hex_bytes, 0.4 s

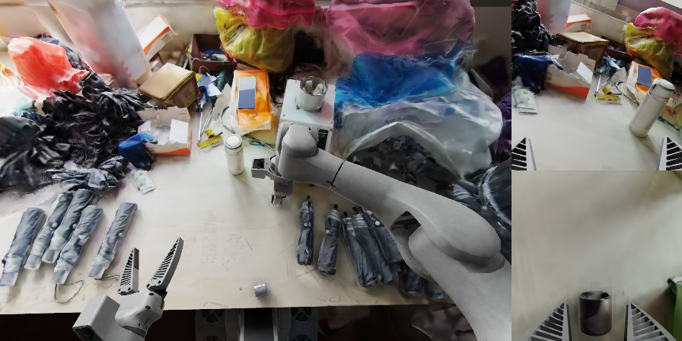R 81 756 316, -4 100 1, 16 0 99, 54. L -236 593 110, 1 36 93, 93 -34 13, 119. Camera 798, 1 88 48, 100 -1 0

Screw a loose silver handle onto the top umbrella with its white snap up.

8007E589280B7FF801E848007FC80080080080002B
